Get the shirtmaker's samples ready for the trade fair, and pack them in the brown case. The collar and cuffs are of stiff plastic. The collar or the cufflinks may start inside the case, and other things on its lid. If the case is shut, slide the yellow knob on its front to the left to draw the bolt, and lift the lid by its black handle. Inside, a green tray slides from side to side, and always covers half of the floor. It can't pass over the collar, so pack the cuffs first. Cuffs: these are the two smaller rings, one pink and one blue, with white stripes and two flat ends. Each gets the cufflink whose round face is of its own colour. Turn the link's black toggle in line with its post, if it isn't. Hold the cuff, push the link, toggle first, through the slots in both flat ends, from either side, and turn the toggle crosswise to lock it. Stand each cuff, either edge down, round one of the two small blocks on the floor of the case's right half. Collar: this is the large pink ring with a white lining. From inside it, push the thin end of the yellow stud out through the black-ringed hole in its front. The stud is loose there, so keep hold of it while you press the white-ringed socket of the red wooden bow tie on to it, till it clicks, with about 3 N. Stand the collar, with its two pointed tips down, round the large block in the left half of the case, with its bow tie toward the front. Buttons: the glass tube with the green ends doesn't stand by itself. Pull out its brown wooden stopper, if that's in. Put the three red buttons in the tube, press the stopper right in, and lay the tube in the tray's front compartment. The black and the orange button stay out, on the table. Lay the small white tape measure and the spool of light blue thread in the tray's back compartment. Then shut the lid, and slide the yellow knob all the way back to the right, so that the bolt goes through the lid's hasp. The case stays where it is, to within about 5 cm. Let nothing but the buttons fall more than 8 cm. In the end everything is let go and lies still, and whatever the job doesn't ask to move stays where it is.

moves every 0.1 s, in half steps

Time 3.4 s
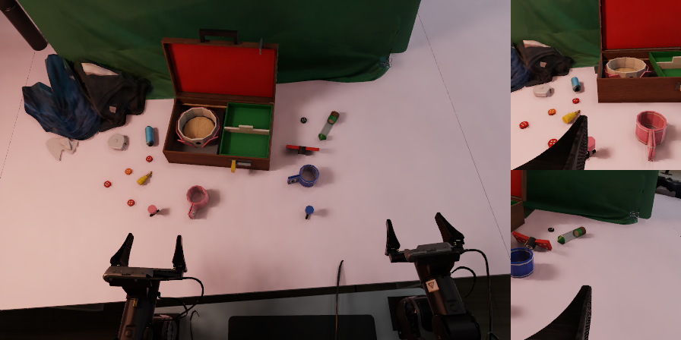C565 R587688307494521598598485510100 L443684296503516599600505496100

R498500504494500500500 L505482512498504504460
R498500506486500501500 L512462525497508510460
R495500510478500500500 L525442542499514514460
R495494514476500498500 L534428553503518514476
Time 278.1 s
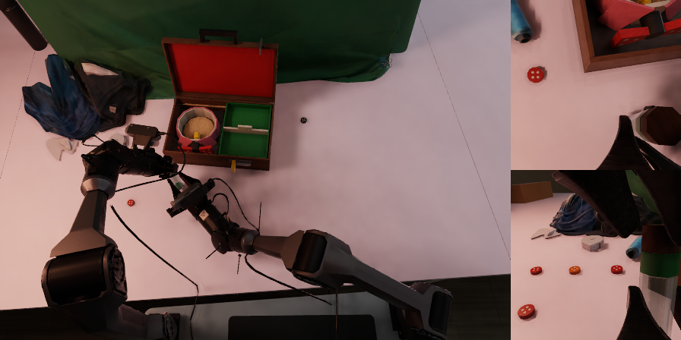C565 R441714344434507574575509566028 L440702347526590535595483474043

L506506498
L506506498
L506506498
L504504500
L504504500
L504504500
L504504498
L504504498
L502502498
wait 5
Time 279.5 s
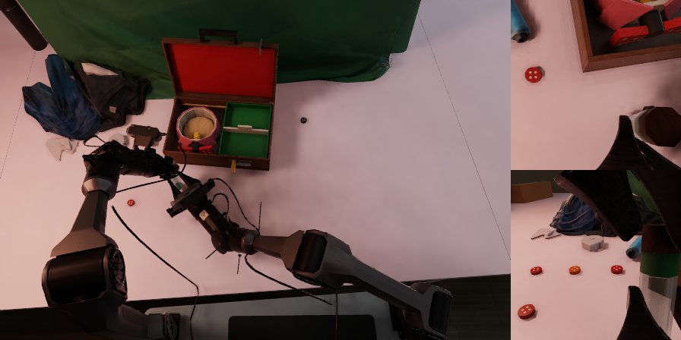C565 R441714344434507574575509566028 L440702347526590535595483474043

L502500500502500500460
L502500500502500500460
L502500500502500500471
L500498500500500500475
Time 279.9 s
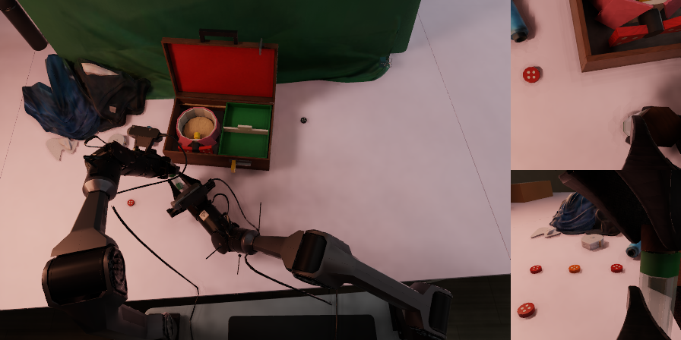C565 R441714344434508574575509566028 L441703346526590535595483474026

L500498502500500500475
L500496500500500502475
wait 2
L500490502
L498484504
L498472506
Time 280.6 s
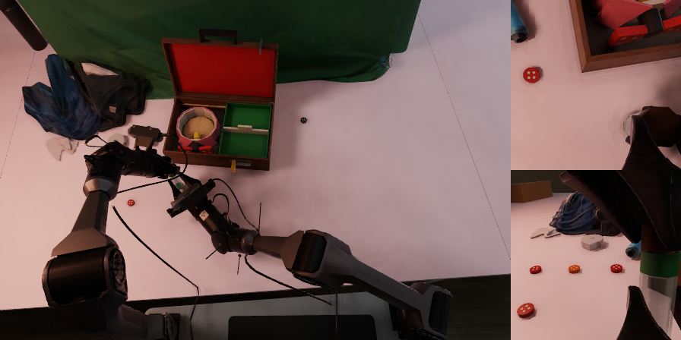C565 R441714344434507575575509566028 L441702347526590535595483473026

L495462510
L495454512
L493452512
L493460508
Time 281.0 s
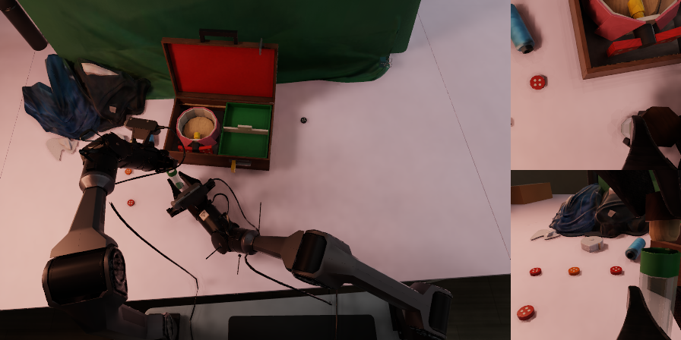C565 R441714344434507575575509566028 L440697348526590535595484473026

L494468504
L494478502
L494484500
L494488500
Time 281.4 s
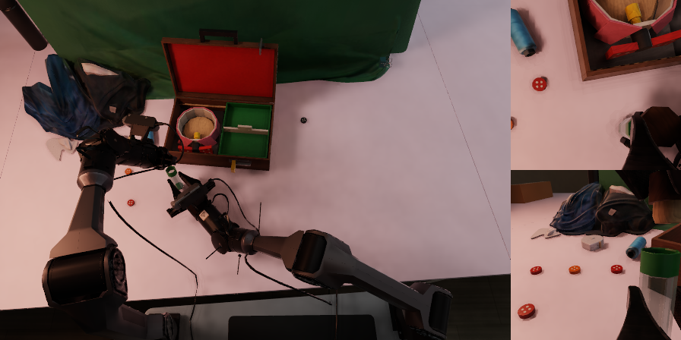C565 R441714344434507574575509566028 L440694349526590535595483473026

L494490500
L494490500
L494490502
L494490502
L494490500
L494490500
L494490500
L494490500
L494490500
L494490500
L496490500
L498492502
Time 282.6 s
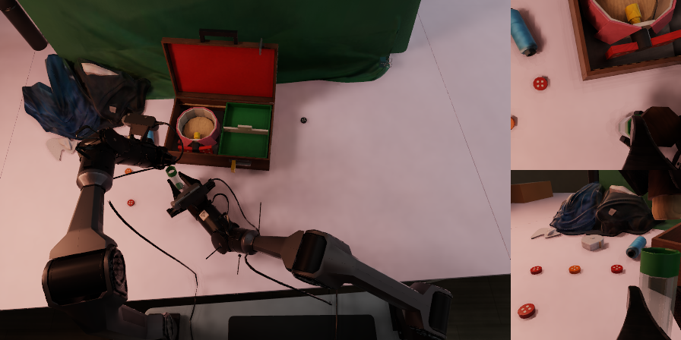C565 R441714344434508574575509566028 L440694349526590535595484473026

L498496502
hold
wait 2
L484498497506498502504
L468498494512498505500
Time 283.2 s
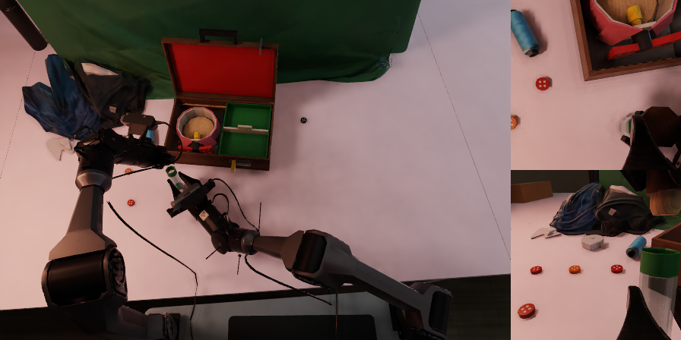C565 R441714344434508574575509566028 L439693349525590536595484474026

L447514490519496511500
L433532489523494514500
L440536492521494514500
L446548494519494511500
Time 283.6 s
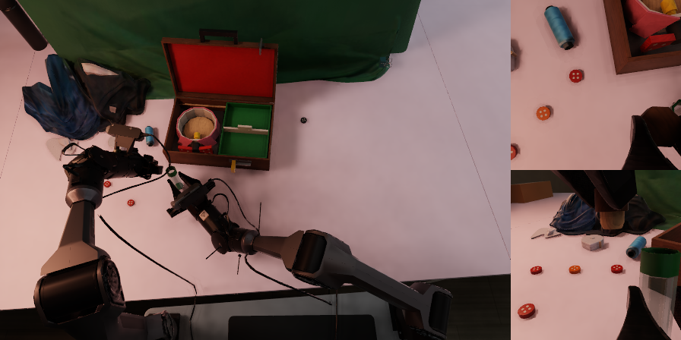C565 R441714344434508574575509566028 L429697346518587546597493475026

L450558494519496511500
L454562495519496511500
L458568495517496509500
L466568496513496509500
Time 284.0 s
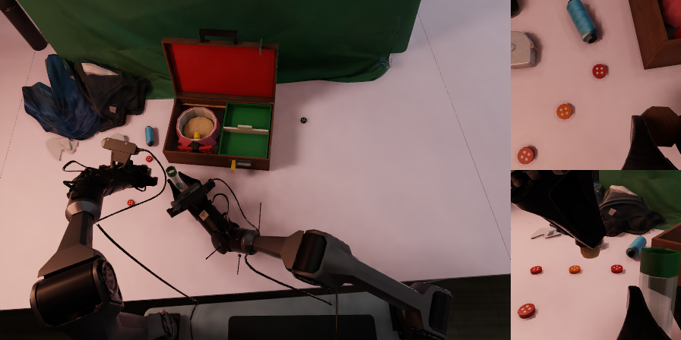C565 R441714344434508574575509566028 L423706345513582555597501476026

L472568496510496507500
L478556494506496504500
L484548495
L490544495
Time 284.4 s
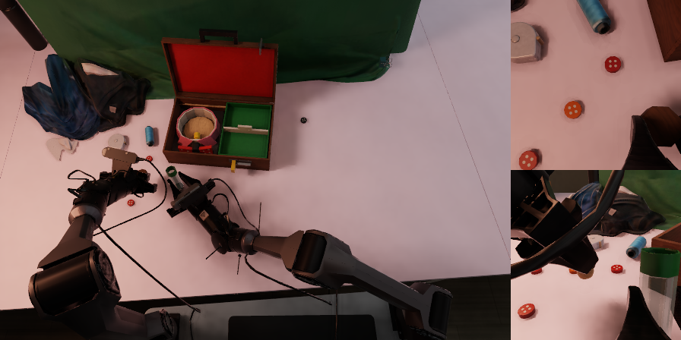C565 R441714344434508574575509566028 L420713346511580559597504477026

L492542493
L494538494
L497536492
L497532492
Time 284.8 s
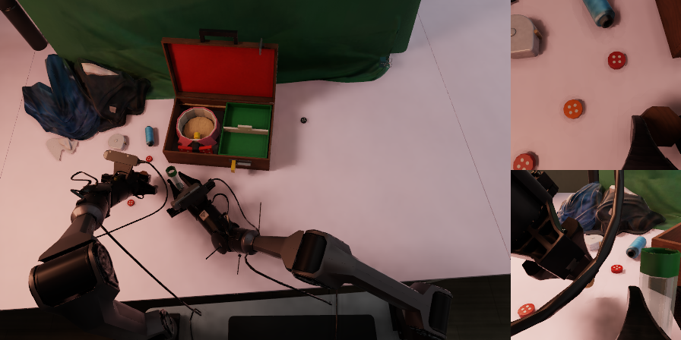C565 R441714344434508574575509566028 L419717346510579560597505477026

L497532490
L499534490
L499530490
L499524490
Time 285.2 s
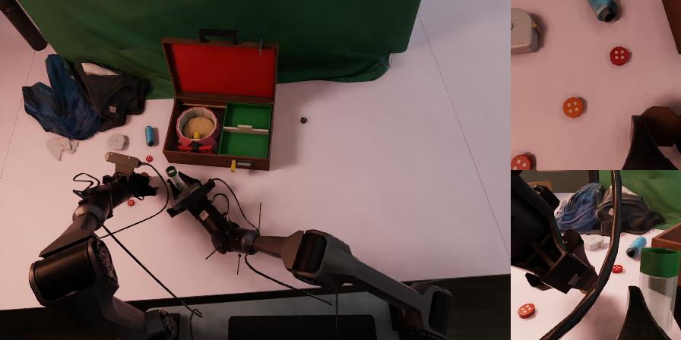C565 R441714344434508574575509566028 L419719346510579560597505477026

L501520490
L501518490
L501518490
L501518488
L501518488
L501518490
L501518490
L501516490
L501516490
L501516490
L501516490
L501516490
L501516490
L501516490
L501516490
